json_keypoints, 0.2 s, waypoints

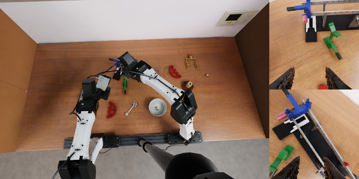R 425 59 178, 55 11 -83, 49 -84 22, 32. L 311 207 177, 65 -25 -72, -42 -91 -6, 41. Camera 29 56 949, 31 -2 -95, -5 -100 0
{"right": {"points": [359.0, 45.8, 277.5, 412.7, 80.3, 172.7, 437.9, 36.7, 183.9]}, "left": {"points": [233.7, 236.4, 263.7, 298.7, 178.7, 175.4, 324.2, 234.3, 179.2]}}

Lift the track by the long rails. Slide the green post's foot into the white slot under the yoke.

{"right": {"points": [393.5, 20.1, 257.5, 414.2, 74.0, 149.2, 455.2, 43.3, 154.0]}, "left": {"points": [229.6, 172.9, 202.4, 306.5, 137.5, 112.0, 317.0, 197.4, 118.2]}}
